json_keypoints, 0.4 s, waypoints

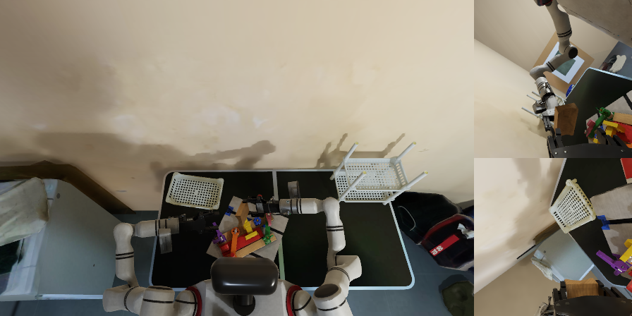R 360 -23 277, 11 93 -34, -59 -22 -78, 52. L 288 105 318, 18 -96 -20, -55 7 -83, 61. Camera -12 21 1329, 50 0 -87, 0 -100 0
{"right": {"points": [346.6, -134.9, 317.9, 380.8, -15.1, 304.5, 338.3, -30.8, 248.7]}, "left": {"points": [267.2, 221.1, 341.6, 266.1, 108.2, 284.3, 310.8, 102.6, 351.4]}}

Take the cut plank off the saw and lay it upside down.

{"right": {"points": [344.8, -123.2, 308.0, 366.7, -4.8, 296.4, 350.0, -8.2, 270.6]}, "left": {"points": [270.9, 198.5, 332.0, 272.8, 80.3, 286.7, 313.4, 81.8, 357.0]}}
